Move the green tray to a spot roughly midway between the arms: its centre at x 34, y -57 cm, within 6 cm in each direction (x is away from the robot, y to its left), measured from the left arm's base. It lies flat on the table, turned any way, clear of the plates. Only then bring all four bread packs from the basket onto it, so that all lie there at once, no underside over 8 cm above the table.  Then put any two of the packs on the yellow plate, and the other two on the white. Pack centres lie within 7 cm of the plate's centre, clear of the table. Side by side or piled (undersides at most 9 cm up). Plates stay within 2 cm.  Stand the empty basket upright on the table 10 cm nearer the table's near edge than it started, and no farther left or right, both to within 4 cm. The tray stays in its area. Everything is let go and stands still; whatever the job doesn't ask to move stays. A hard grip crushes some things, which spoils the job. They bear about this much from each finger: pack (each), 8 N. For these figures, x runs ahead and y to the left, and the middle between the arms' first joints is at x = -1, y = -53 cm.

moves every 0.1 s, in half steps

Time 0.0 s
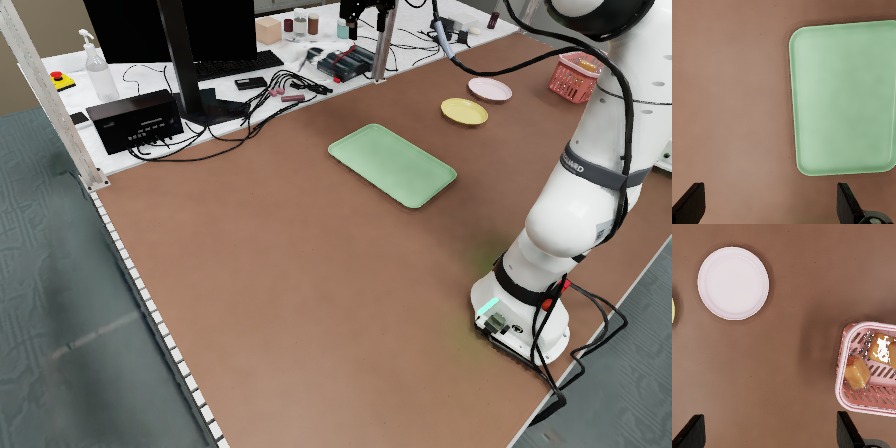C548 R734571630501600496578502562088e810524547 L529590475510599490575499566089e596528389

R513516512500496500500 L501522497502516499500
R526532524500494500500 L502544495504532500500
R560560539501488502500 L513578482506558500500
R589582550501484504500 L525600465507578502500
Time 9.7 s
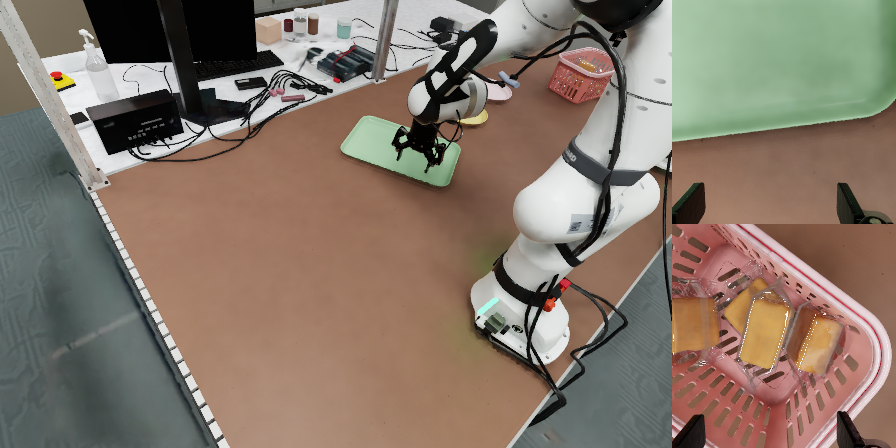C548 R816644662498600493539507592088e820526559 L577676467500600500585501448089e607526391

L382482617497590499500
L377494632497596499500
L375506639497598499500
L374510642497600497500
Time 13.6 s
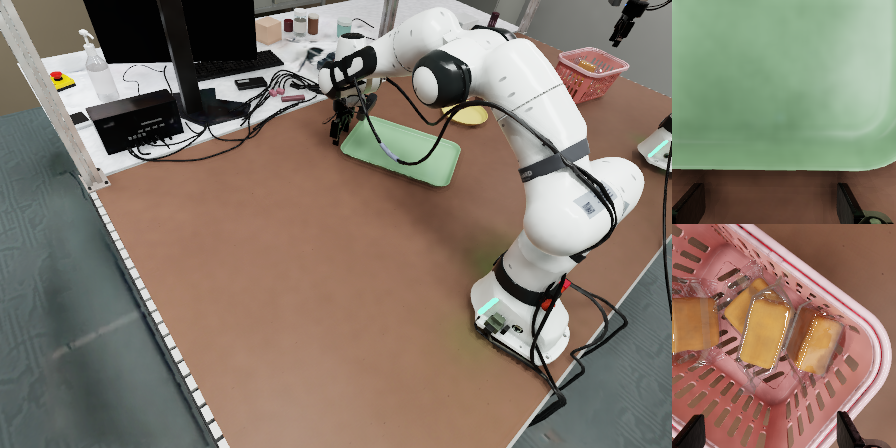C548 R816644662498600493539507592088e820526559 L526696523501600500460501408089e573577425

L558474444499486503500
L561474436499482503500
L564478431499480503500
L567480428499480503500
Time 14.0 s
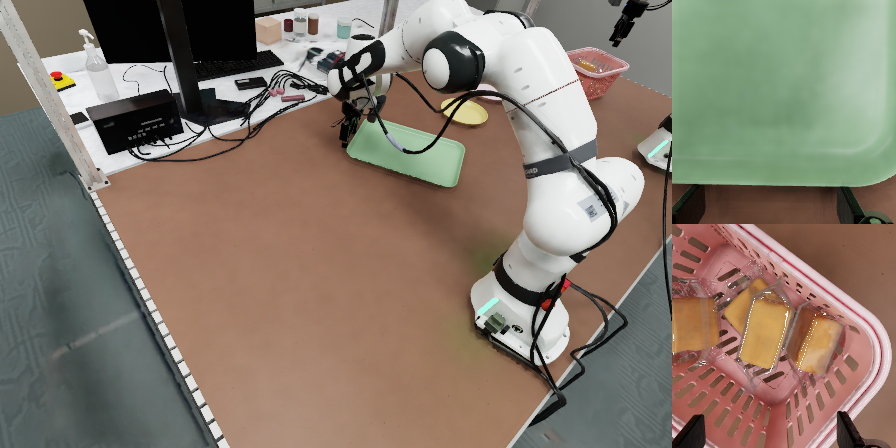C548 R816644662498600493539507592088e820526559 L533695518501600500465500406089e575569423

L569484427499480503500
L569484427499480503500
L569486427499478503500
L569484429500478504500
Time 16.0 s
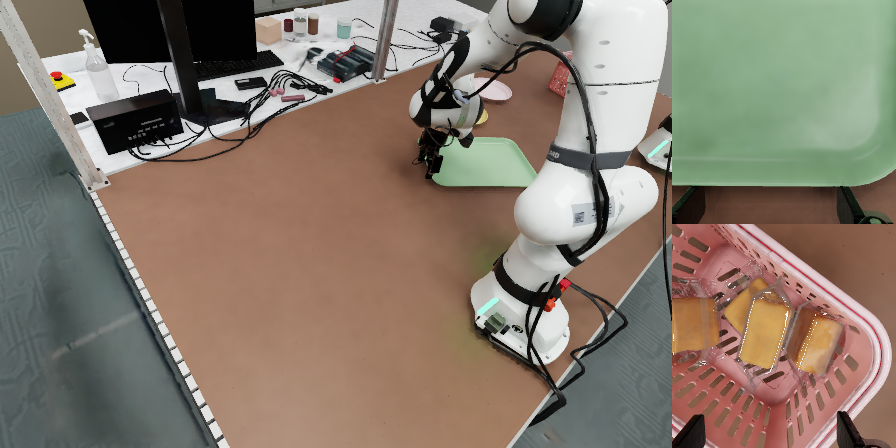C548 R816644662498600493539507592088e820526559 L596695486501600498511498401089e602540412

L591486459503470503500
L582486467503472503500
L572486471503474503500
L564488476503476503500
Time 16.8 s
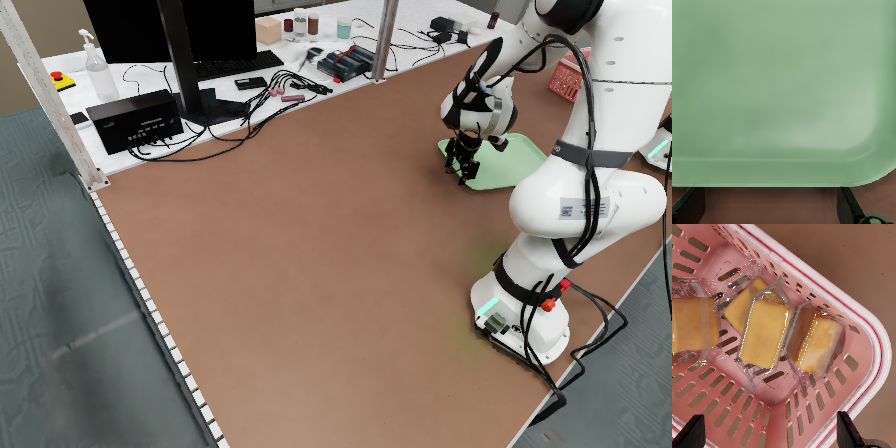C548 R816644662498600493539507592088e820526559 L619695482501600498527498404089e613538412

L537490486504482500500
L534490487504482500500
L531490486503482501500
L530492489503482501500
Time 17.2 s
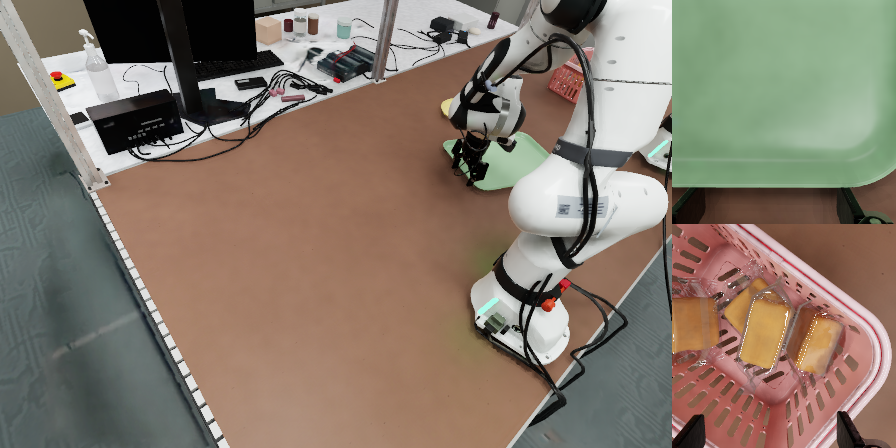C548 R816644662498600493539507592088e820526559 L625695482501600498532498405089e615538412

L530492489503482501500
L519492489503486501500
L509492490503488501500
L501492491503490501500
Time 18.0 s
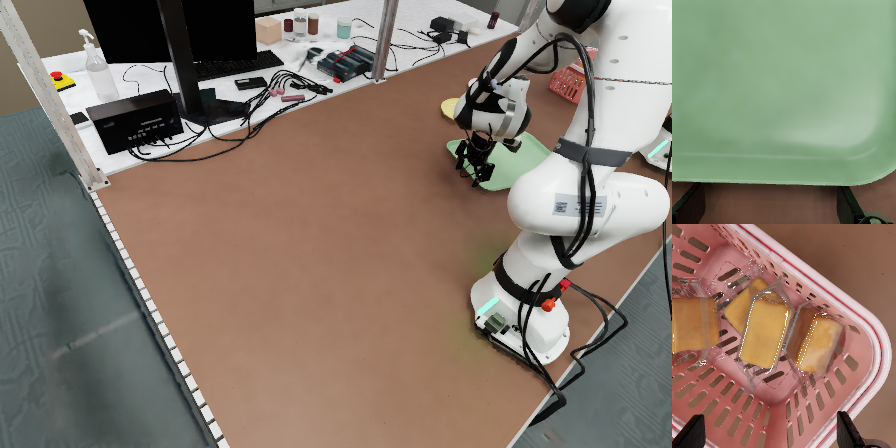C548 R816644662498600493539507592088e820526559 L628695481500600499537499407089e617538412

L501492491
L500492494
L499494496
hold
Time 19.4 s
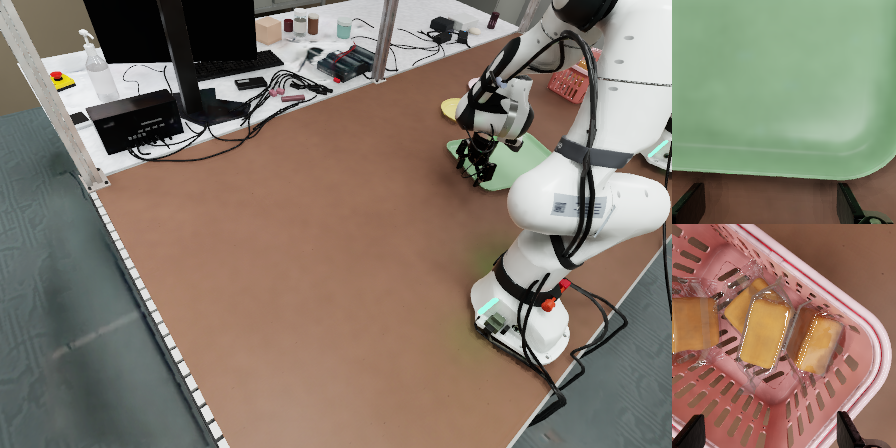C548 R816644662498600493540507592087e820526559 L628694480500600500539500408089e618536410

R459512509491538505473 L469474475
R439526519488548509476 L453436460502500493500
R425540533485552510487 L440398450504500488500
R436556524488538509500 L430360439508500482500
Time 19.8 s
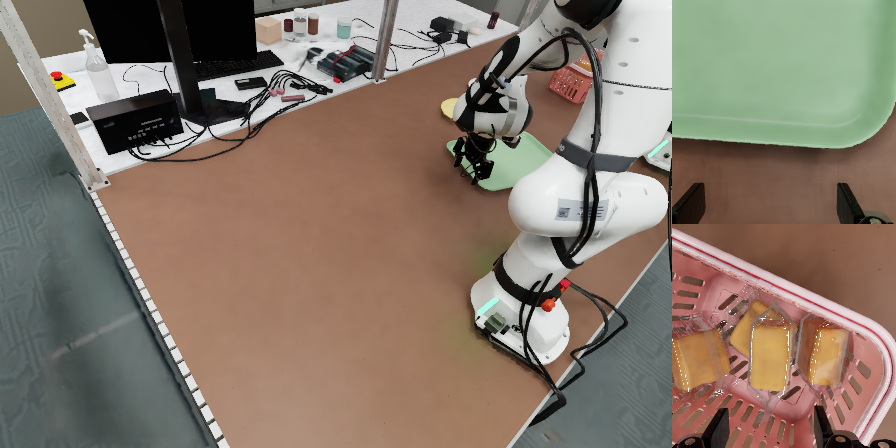C548 R809646663493599490558512580061e818527562 L624688477505600501541499409089e616532403

R451566512491522505500 L423338426508502482500
R471552507495510504500 L423326416509502484500
R483532511500506504500 L430322411509504484500
R489516515501504504500 L436324411511502483500
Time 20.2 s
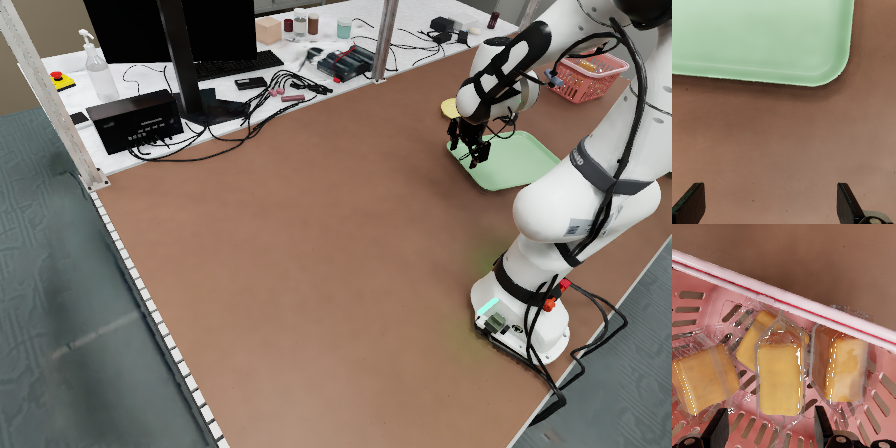C548 R806652662493599486563515576062e816530567 L612665469515599506542499409089e617522379

R489508517504504505500 L440328414511502483500
R490506519504504505500 L442340419511502483500
R489506517504504505500 L444352425509502484500
R493508515 L457382442508502486500
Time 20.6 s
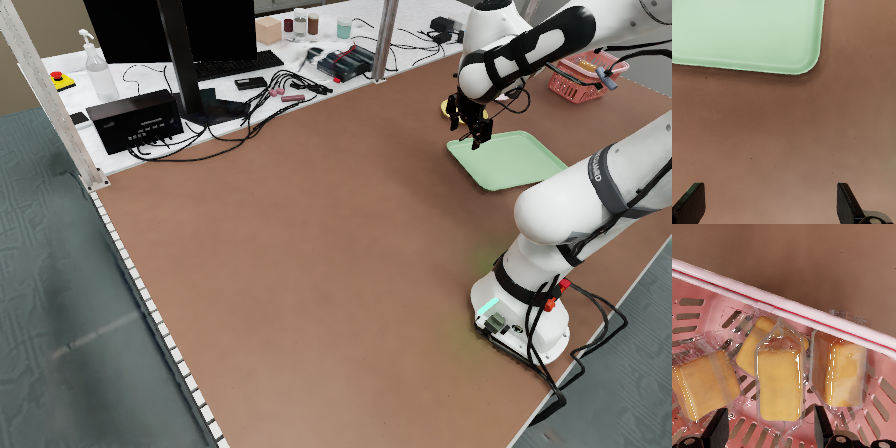C548 R805652663491599487564515576062e816530567 L603642460524596511543500410089e623521354

R497508510 L467410459507502489500
R498508507 L481448473504502492500
R501504504 L492476484
L496492489
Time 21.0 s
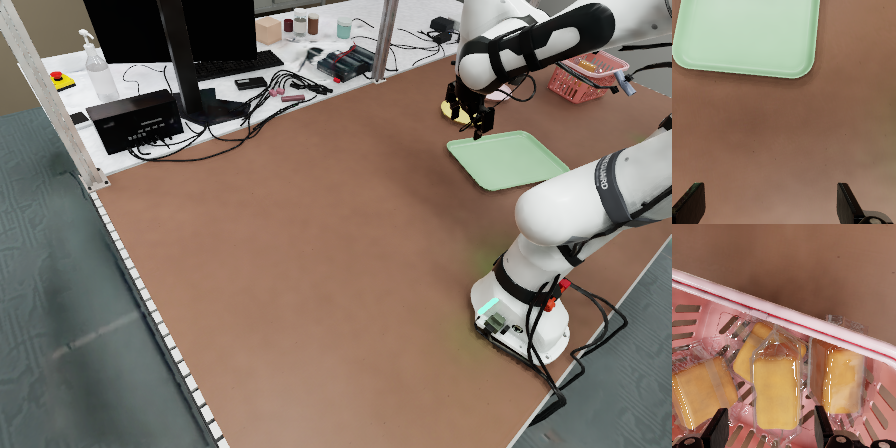C548 R804654664491599488564515575062e816530568 L600634457527595515544501410089e626522345

L496498491
L496498491
L496498491
L495496493
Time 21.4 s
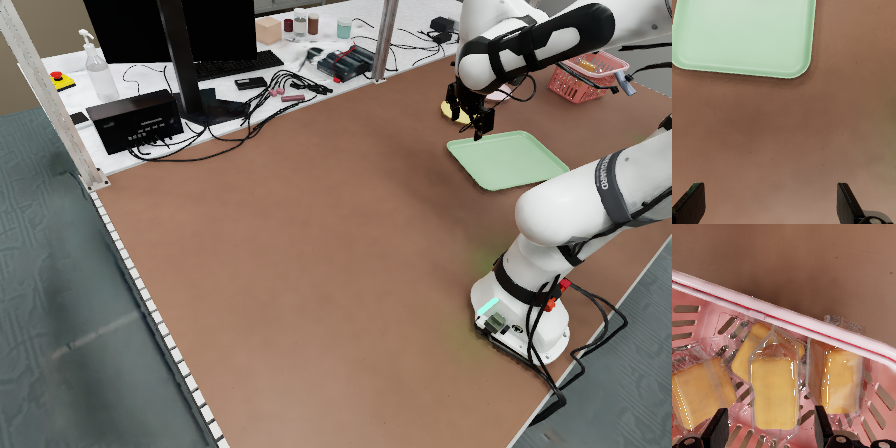C548 R804653665491599488564515575062e816530568 L600634456528595514543500410089e626522345

L497496497
L497494499
L499494503
L501494502
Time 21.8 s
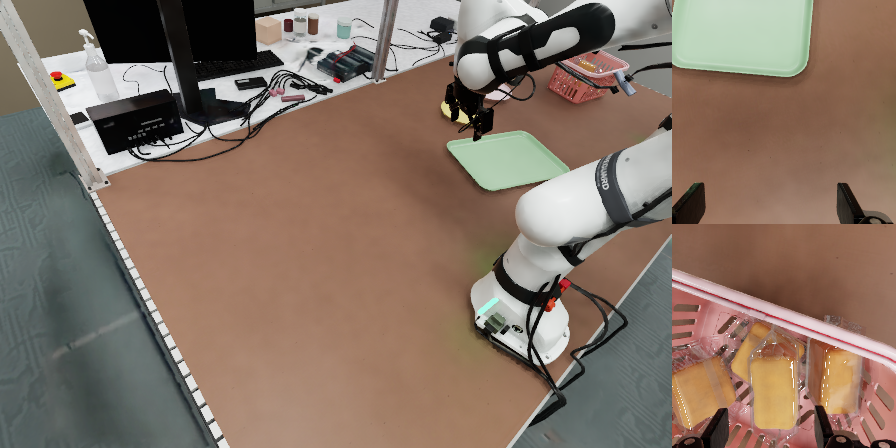C548 R805653665491599488564515576062e816530568 L600634455529595513543500410089e626522346

L501496502
hold
hold
hold
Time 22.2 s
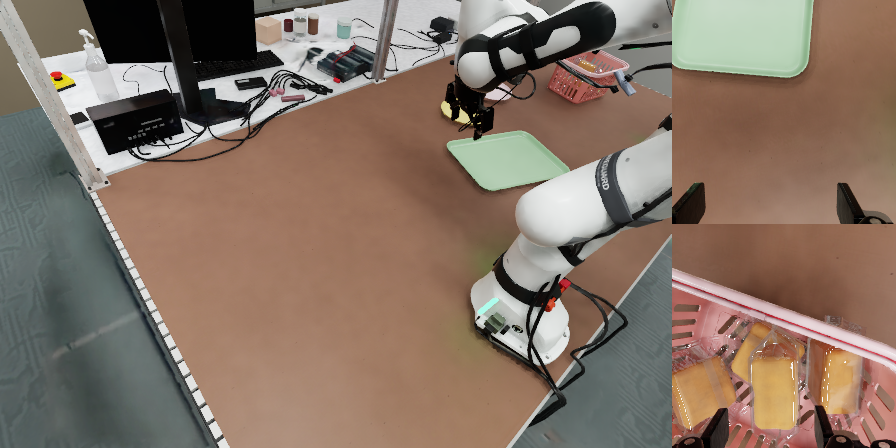C548 R804653665491599488564515576062e816531568 L600633456528595513542500409089e626522346

hold
R494524500504498494500
R489548504510496488500
R490570502511496485500
R496584495511496483500
R502586493508500486500
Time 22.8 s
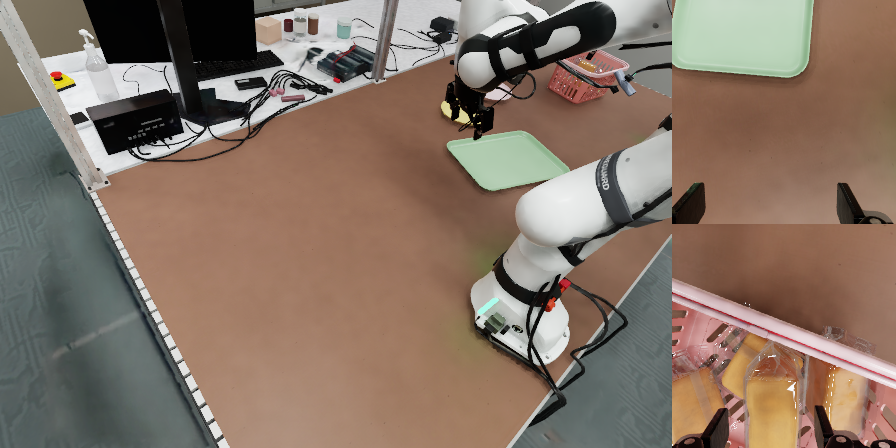C548 R802661665494600493562509578062e814532570 L600633456528595513542500409089e626522346

R506582493505500490500
R509572495504502492500
R507566497502502493500
R505546492
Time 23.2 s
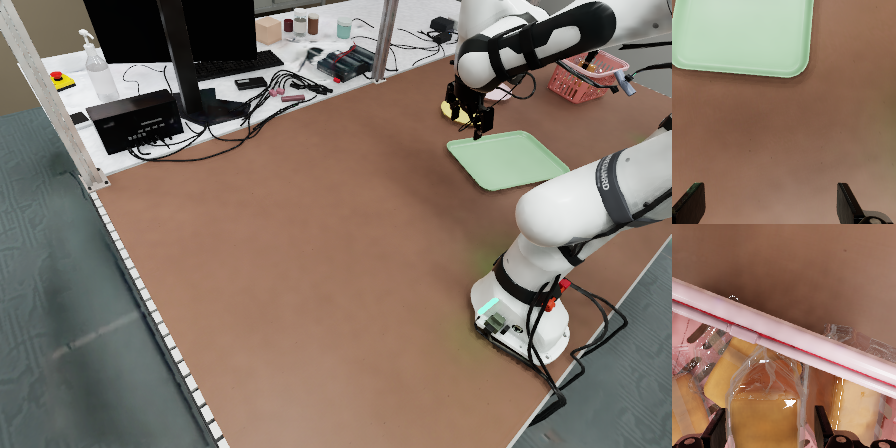C548 R803671664497600494562507578062e812534573 L600633456528595513542500409089e626522346

R503528484
R501514487503502497480
R500506489504502499480
R499502492504502499483
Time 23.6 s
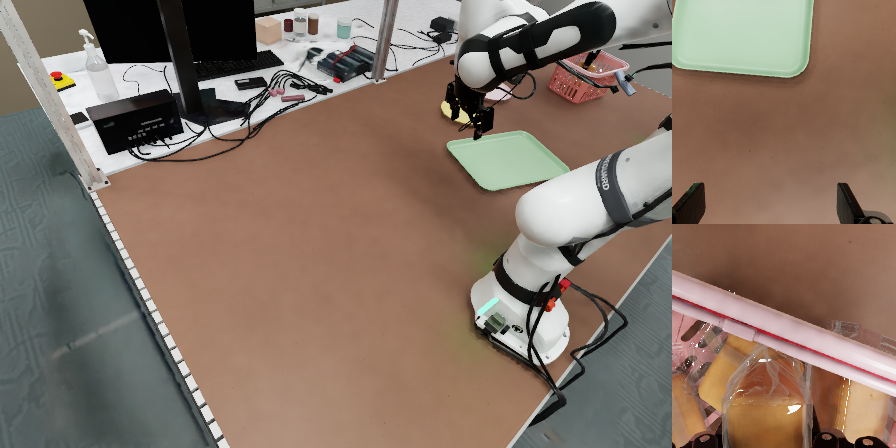C548 R803674663498600494562506578045e811535575 L600633456528595513542500409089e626522346

R497502493502502499493
R497500493
R497500493
R499500492
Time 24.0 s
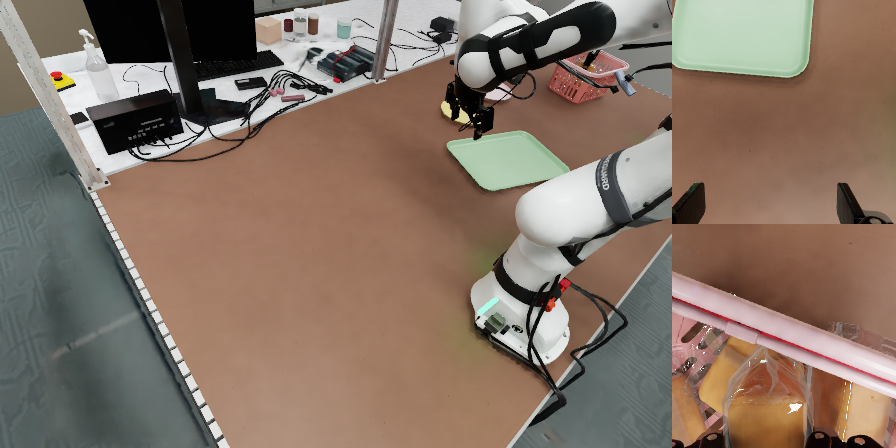C548 R803674663498600494562506578042e811535575 L600633456528595513542500409089e626522346

R502500493
R504498494
R505498496
R504498499
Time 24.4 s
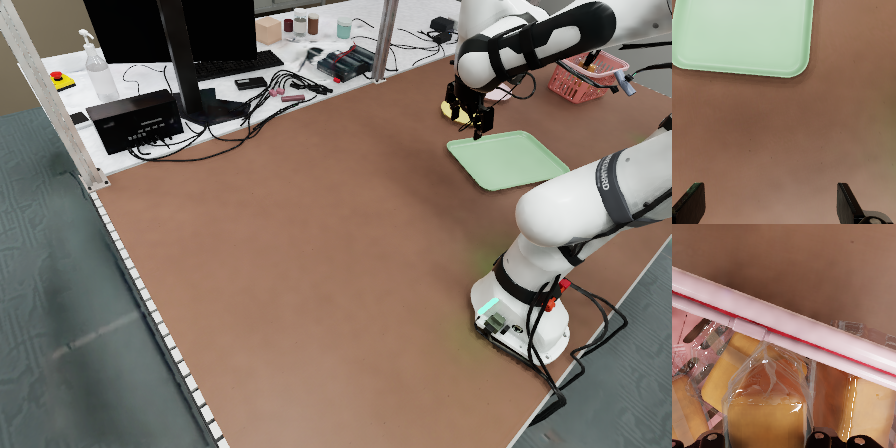C548 R803674662498600495563506578042e812534574 L600633456528595513542500409089e626522346

R505478492
R506458487
R505426490
R504400492
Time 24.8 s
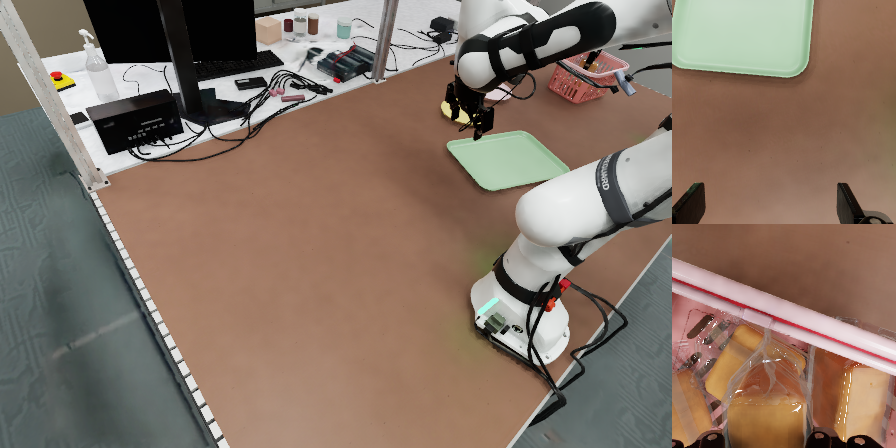C548 R803671662499600496563504578042e813533572 L600633456528595513543500410089e626522346

R503400501
R502410510
R502442510
R502468510
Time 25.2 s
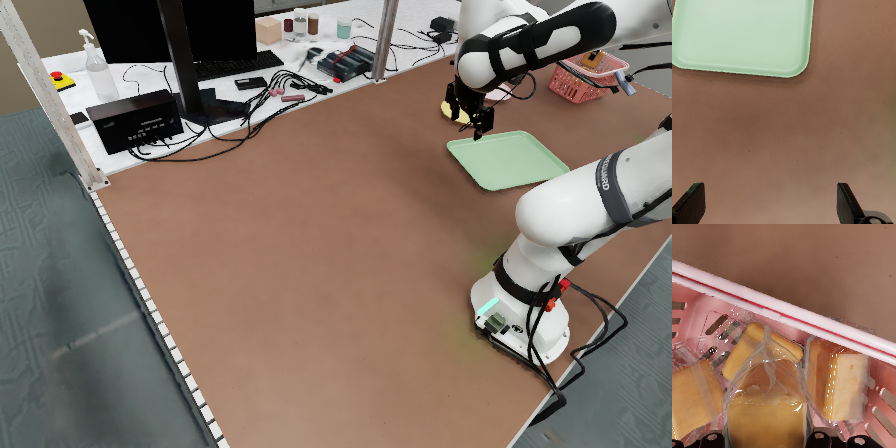C548 R803658662497600497563504578042e816529564 L600633456528595513543500410089e626522345

R503488507
R503496507495500498500
R503496507495500498500
R503496507495500498500
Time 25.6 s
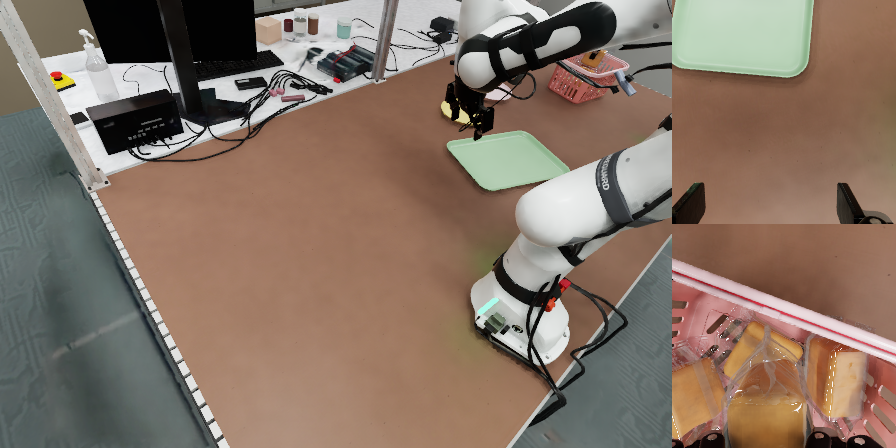C548 R803657662498600496563504578042e816529564 L600633456528595513543500410089e626522345

R501496508
R499500509
R499504509
R498506505
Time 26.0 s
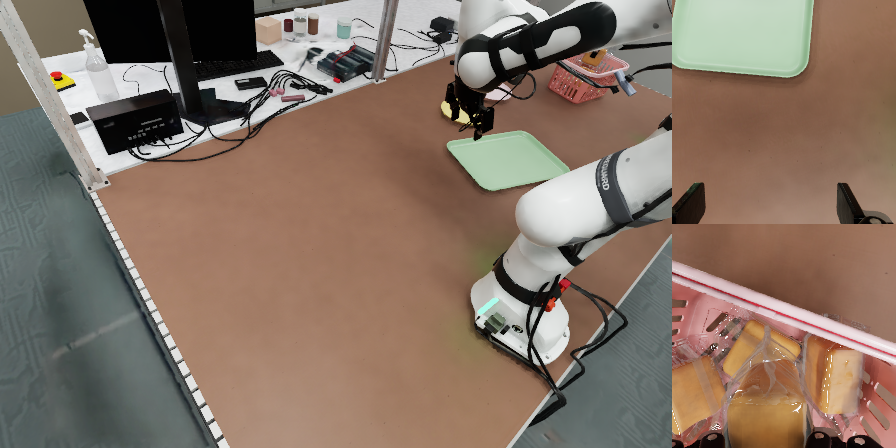C548 R804656663498600495563505578042e816529565 L600633456528595513543500410089e626522345

R497506503
R498504501
hold
hold
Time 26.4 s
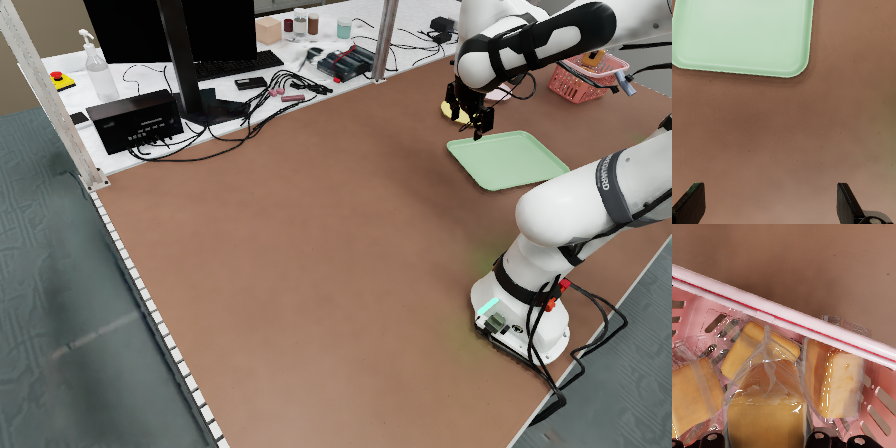C548 R803657663499600495563505578042e815529565 L600633456528595513543500410089e626522345

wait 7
R501472491
R503448484
R500412483
R496386482
R479394467
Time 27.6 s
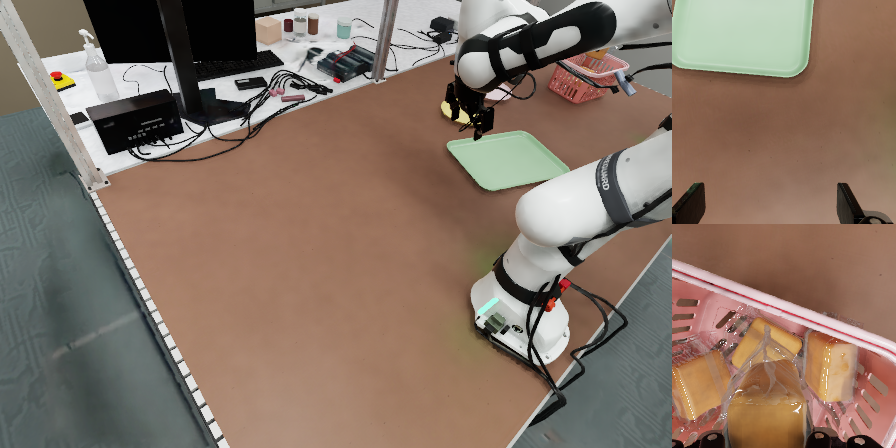C548 R803649662499600494563505578042e817527561 L600633456528595513543500410089e626522345

R465412453
R438452427
R418486407
R400510377
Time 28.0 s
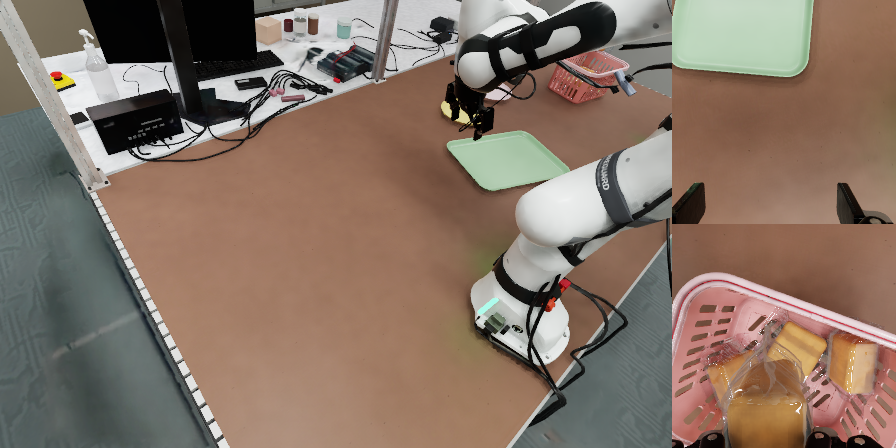C548 R793637654498600494563506577042e819524551 L600633456528595513543500409089e626522345

R395518358
R394520350
R397516351508500499500
R398516355511500500500
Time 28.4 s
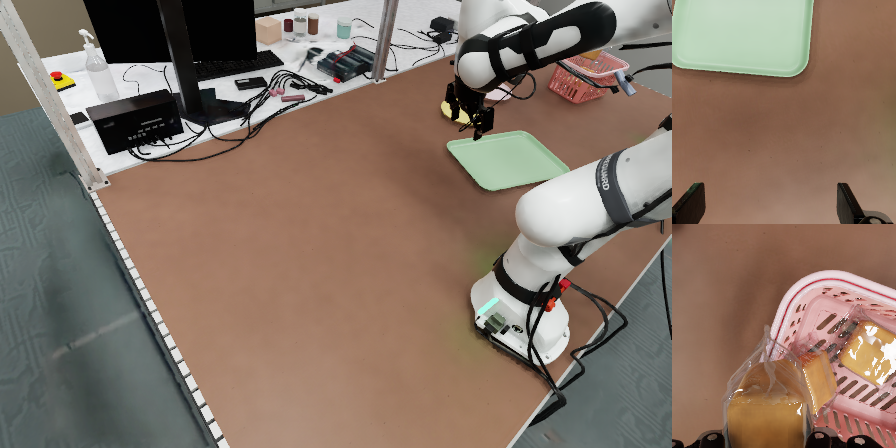C548 R775640633500600492563507577042e820522541 L600633456528595513543500409089e626522345

R401516356511500500500
R402516358509500501500
R400518358510500503500
R396518360508502504500
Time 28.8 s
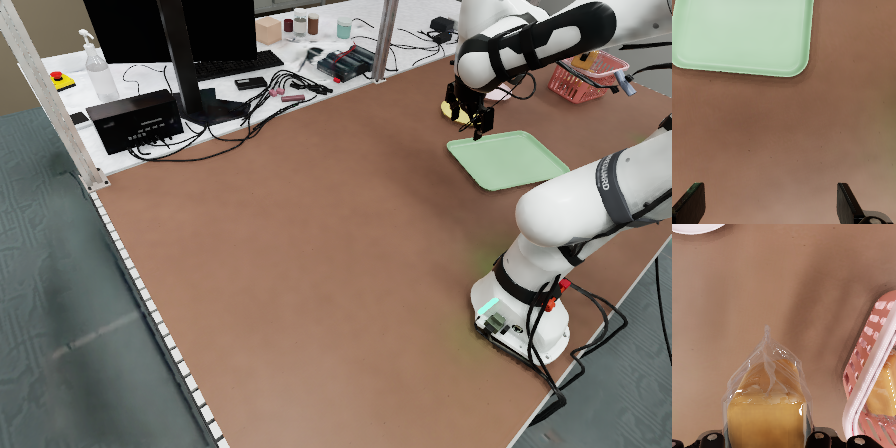C548 R761641615502600494562504578042e822521533 L600633456528595513543500410089e626522345

R394520360507502506500
R394520360505502507500
R393520363504504505500
R394520365504504505500
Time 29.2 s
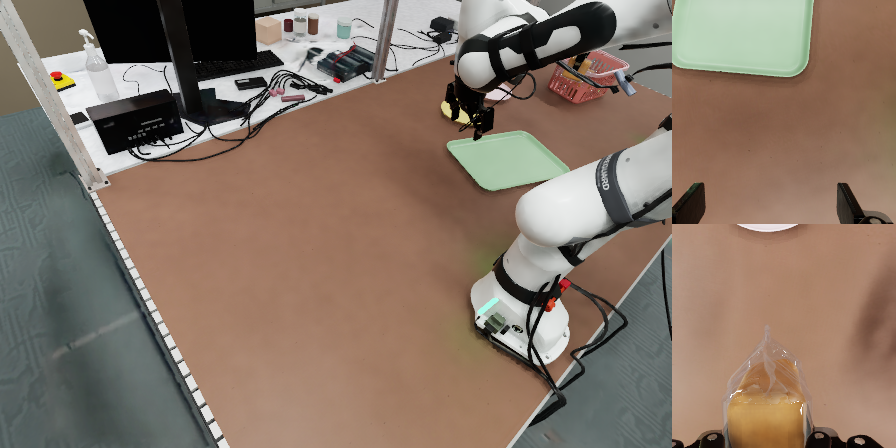C548 R742644590502600496562502578042e822521527 L600633456528595513543500410089e626522345

R392522366504504505500
R390524366502502506500
R386526368
R382528369
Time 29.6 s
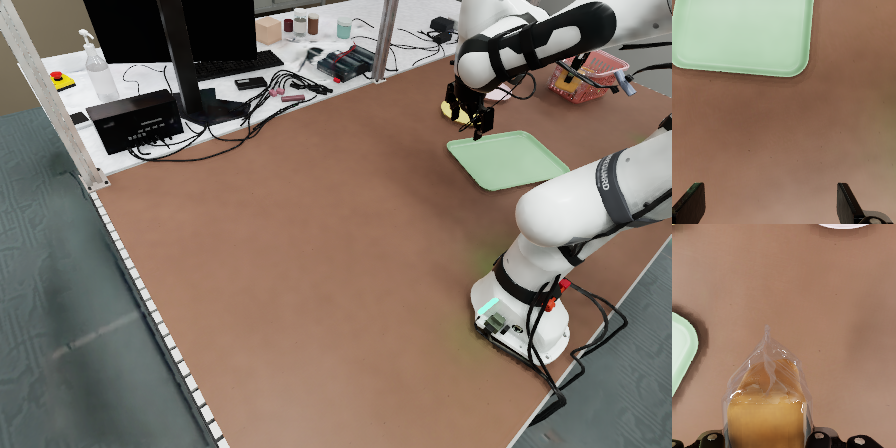C548 R726645569502600499562500578042e819521525 L600633456528595513543500410089e626522345

R376528369500504504500
R370528370
R367530368
R366530371
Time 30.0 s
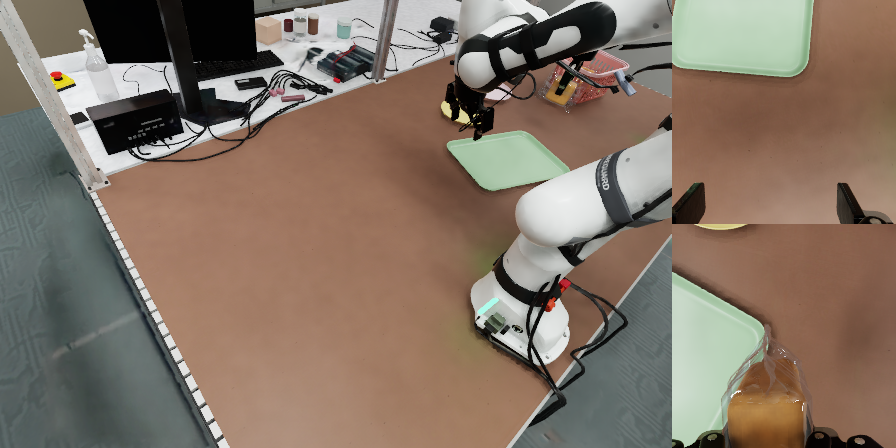C548 R712647551501600500563500578042e813522527 L600633456528595513543500410089e626522345

R364532372
R362534370
R360534367496502500500
R361534362
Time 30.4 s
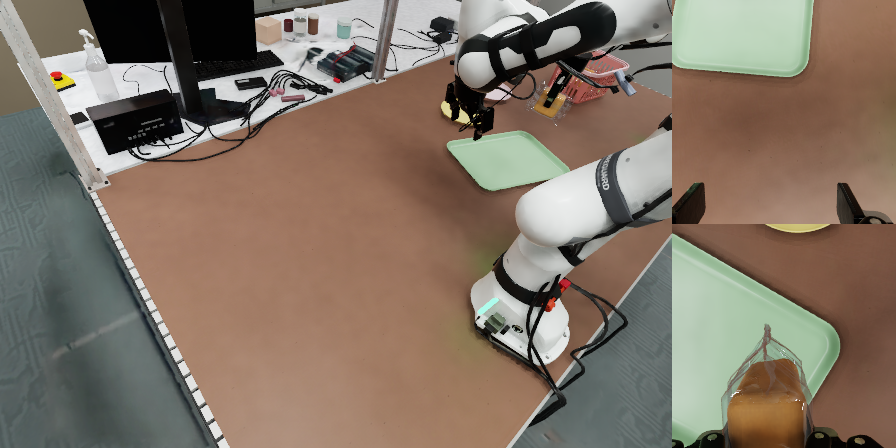C548 R693649529500600502563499577042e798525534 L600633456528595513543500410089e626522345

R362534360495502498500
R366534360494500496500
R366534360494500496500
R368536366496502495500
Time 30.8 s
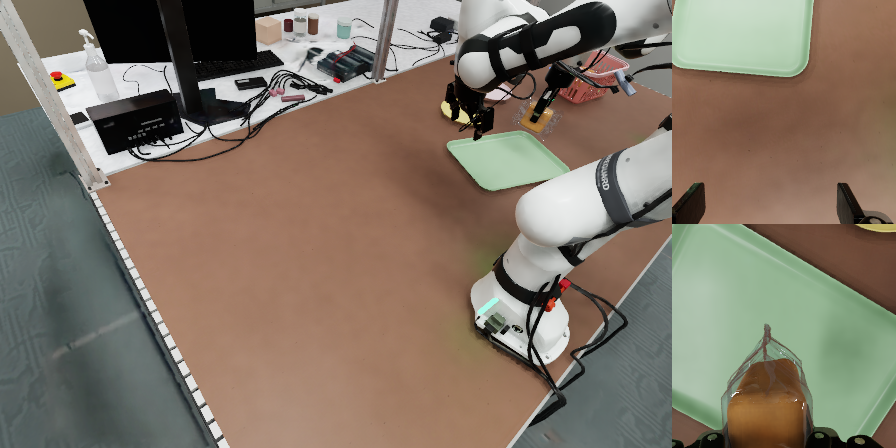C548 R675651508499600501563500577042e781534537 L600633456528595513543500410089e626522345

R369540374496502495500
R384558396498502494500
R399576418498502494500
R429610448498500494500
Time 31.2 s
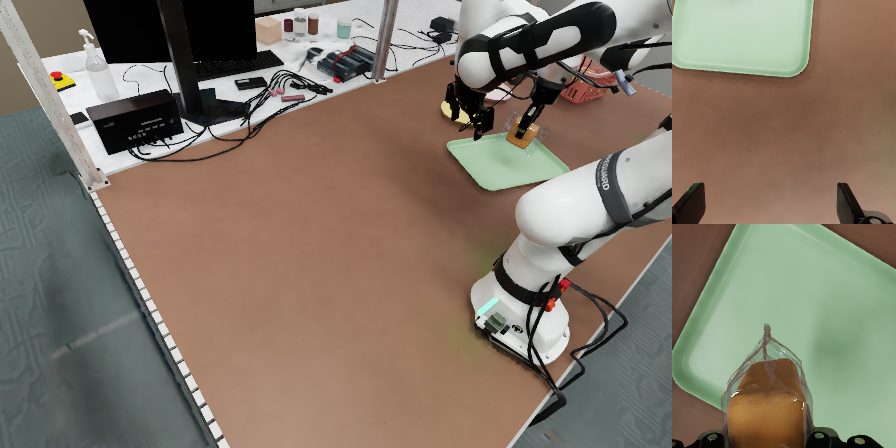C548 R661658493500600501564500577042e765546535 L600633456528595513543500409089e626522345

R452634469
R473632485
R478620487
R489592489
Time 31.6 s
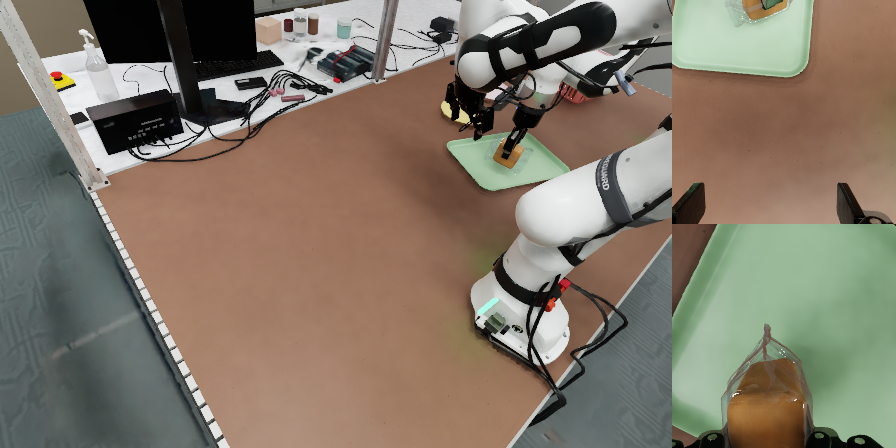C548 R658676492503600501564497577042e756556534 L600633456528595513543500409089e626522345

R501572491
R501544491
R501524491
R500512489
